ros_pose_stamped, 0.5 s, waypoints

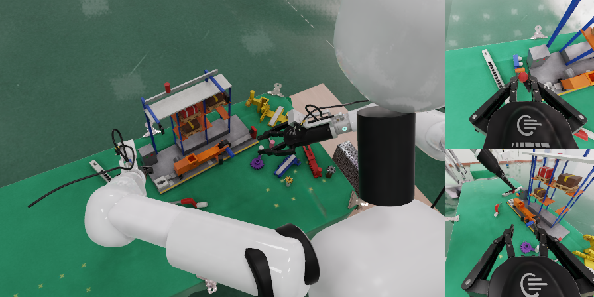R 490 -73 151, 40 81 -44, 90 -43 4, 52. L 618 328 81, 64 -10 -76, -16 -99 0, 24. Camera -133 351 1196, 52 -24 -82, -42 -91 0
right_pose: {position: {x: 0.4902, y: -0.0733, z: 0.1511}, orientation: {x: -0.711, y: -0.461, z: -0.457, w: 0.270}}
right_gripper: {position: 0.0524}
left_pose: {position: {x: 0.6181, y: 0.3277, z: 0.0815}, orientation: {x: 0.937, y: -0.073, z: 0.342, w: 0.028}}
left_gripper: {position: 0.0241}

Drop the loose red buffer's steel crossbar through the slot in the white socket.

right_pose: {position: {x: 0.4904, y: -0.0734, z: 0.1512}, orientation: {x: -0.711, y: -0.461, z: -0.457, w: 0.270}}
right_gripper: {position: 0.0526}
left_pose: {position: {x: 0.5899, y: 0.2881, z: 0.0931}, orientation: {x: 0.930, y: -0.144, z: 0.335, w: 0.054}}
left_gripper: {position: 0.0000}
